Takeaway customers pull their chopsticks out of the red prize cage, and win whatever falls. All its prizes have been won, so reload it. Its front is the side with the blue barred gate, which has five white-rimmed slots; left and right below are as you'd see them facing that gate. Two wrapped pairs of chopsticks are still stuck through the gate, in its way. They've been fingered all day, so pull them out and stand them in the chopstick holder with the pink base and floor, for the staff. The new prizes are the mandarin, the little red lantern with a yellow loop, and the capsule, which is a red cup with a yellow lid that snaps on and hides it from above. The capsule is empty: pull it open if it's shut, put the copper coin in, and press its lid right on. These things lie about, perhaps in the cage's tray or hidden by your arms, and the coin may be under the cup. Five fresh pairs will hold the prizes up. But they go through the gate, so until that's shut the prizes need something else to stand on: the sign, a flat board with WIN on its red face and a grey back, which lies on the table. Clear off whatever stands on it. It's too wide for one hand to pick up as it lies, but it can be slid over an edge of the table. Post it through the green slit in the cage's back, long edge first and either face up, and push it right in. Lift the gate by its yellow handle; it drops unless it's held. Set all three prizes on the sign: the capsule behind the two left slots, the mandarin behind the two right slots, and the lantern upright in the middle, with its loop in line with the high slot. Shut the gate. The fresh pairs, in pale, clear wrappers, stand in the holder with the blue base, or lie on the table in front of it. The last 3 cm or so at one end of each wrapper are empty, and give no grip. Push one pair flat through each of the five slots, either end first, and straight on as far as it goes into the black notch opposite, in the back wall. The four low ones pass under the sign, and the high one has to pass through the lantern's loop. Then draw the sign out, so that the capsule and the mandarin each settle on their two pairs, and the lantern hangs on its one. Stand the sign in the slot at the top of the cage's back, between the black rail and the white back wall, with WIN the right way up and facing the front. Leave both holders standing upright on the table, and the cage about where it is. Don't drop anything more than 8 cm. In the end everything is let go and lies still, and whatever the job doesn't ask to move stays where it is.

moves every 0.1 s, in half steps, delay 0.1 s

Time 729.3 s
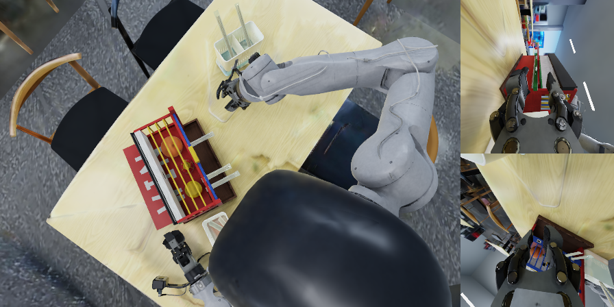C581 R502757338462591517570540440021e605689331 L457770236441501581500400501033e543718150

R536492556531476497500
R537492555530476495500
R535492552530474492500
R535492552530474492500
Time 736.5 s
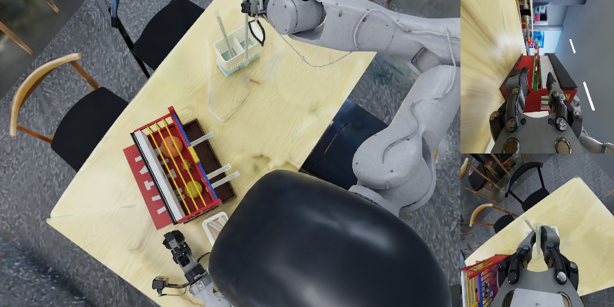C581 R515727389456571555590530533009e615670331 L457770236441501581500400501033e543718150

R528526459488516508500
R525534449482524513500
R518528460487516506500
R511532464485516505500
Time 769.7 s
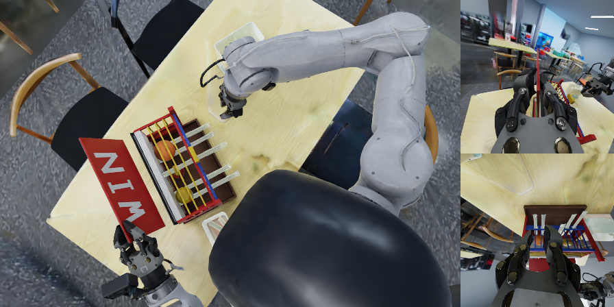C581 R500744321481598490546500411021e591679338 L445702247450481584586476546005e539718143

L552482526490500519496
L533496516495502510496
L527496516497502508496
L529498518494500511496
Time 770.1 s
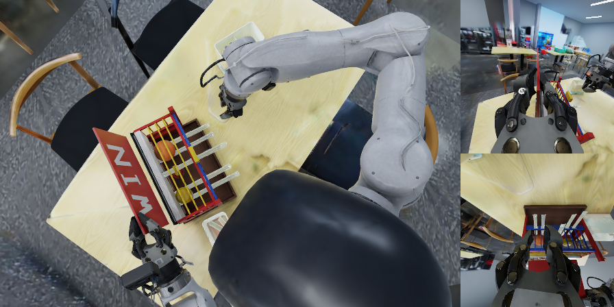C581 R500744321481598490546500411021e591679338 L452700250451480585587487547005e541716142

L531496518495502510496
L519496510
L514498507497500505496
L515498508497500505496
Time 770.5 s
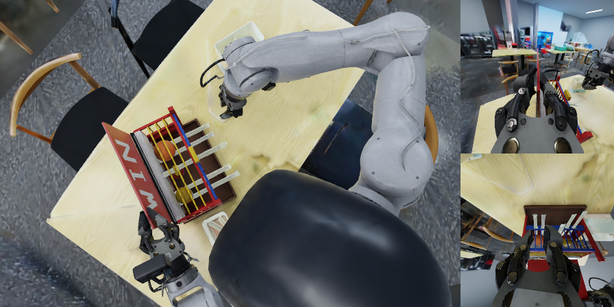C581 R500744321481598490546500411021e591679338 L457700253453481586588494547005e542715142

L518498508498502504496
L514498507498500504496
L512498505497500505496
L512496505
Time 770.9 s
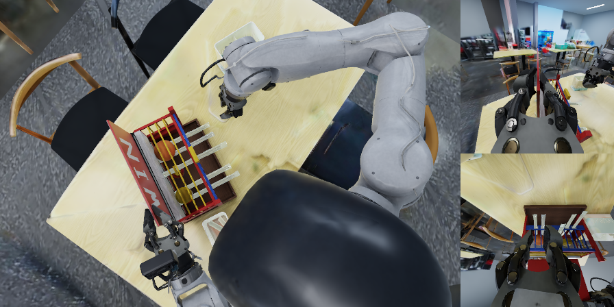C581 R500744321481598490546500411021e591679338 L460700255453481586588498547005e543714141

L512496505498500504496
L510498505
L505498503
hold
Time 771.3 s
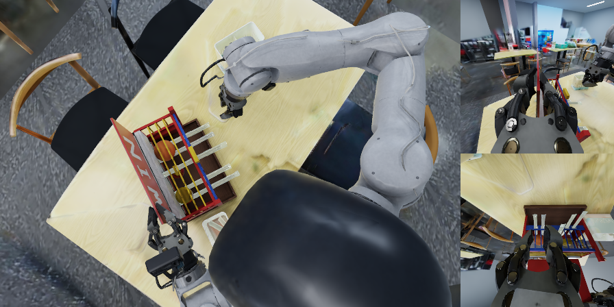C581 R500744321481598490546500411021e591679338 L461700255454481587588500547005e543714141

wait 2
L500506503497502500496
L497514505
L498518504
L498520501
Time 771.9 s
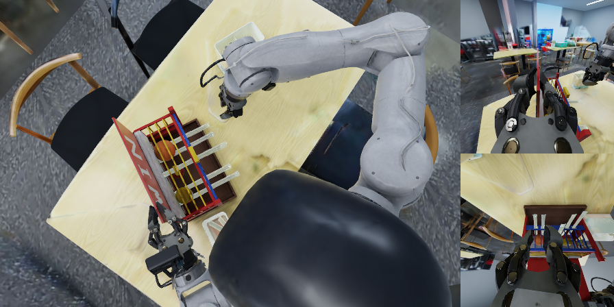C581 R500744321481598490546500411021e591679338 L461702256454482587588501547005e542714141

L500522500
L500524500
L500520500
L498516501
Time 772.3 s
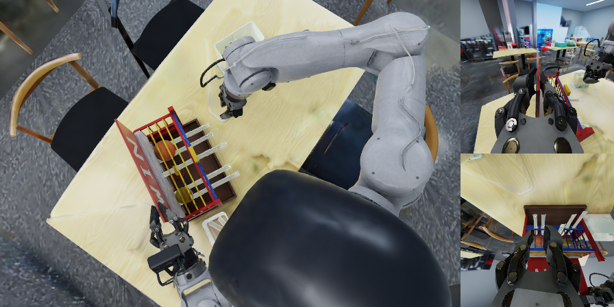C581 R500744321481598490546500411021e591679338 L461705256454482587588500547005e542714141

L498514501
L499512498
L499512498
L500512500
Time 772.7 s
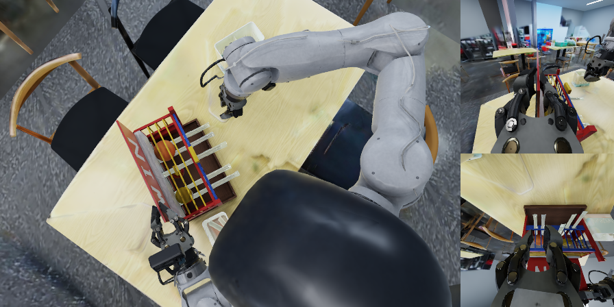C581 R500744321481598490546500411021e591679338 L461708256454482587589501546005e542715141

L500508500
hold
hold
hold
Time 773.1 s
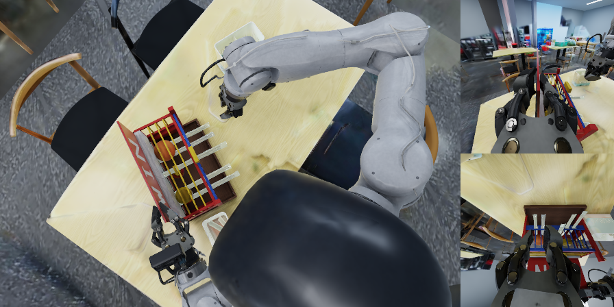C581 R500744321481598490546500411021e591679338 L461709256454482587589501546005e542715141

L498500501499500498514
L498500501499500498511
L500500500500500500508
hold
hold
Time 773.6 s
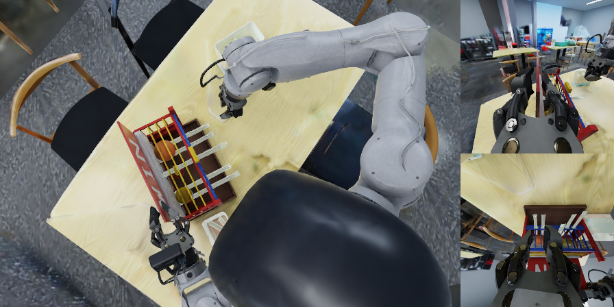C581 R500744321481598490546500411021e591679338 L461709256454482587589501547015e541715141

L500504500
L500504500499500498515
L500502500499500498515
L500502500500500500510
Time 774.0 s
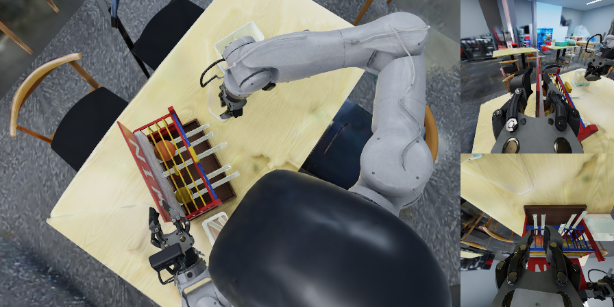C581 R500744321481598490546500411021e591679338 L461709256454483587589501547028e541715141

hold
hold
hold
hold
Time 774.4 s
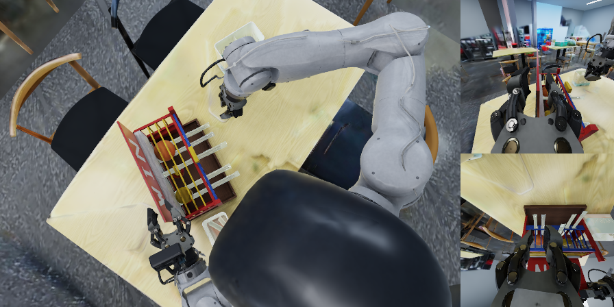C581 R500744321481598490546500411021e591679338 L461709256454482587589501546029e542713139

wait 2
L512502477
L521506458
L524510455
L515508474
L510504478
